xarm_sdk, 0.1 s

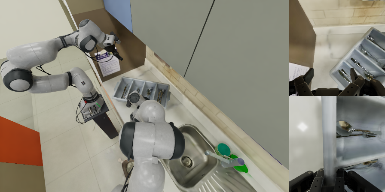R 354 136 88, 31 29 -91, 65 63 42, 22. L 351 466 393, 50 0 -86, -3 -100 -2, 89. Camera 84 -341 1009, 30 48 -82, 85 -53 0
right.set_servo_cartesian([353.5, 135.9, 87.6, 154.9, 0.2, 134.2])
right.set_gripper_position(213)
left.set_servo_cartesian([351.2, 466.3, 393.1, -178.7, -30.3, -2.4])
left.set_gripper_position(849)

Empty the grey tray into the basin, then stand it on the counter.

right.set_servo_cartesian([352.3, 130.7, 92.2, 155.9, 0.0, 134.2])
right.set_gripper_position(4)
